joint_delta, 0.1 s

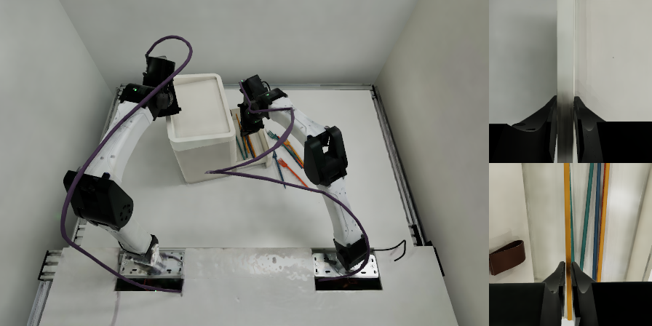R joints 32 135 123 -48 -8 22, 451 16 91, 33 36 -87, 26 -92 -29, 4. L joints -14 94 96 -50 -20 -20, 415 254 262, 69 18 -70, 25 -97 0, 15. Camera -175 12 950, 50 0 -87, 1 -100 0

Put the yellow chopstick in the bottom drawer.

R505510453572524512496 L501512507491504495485
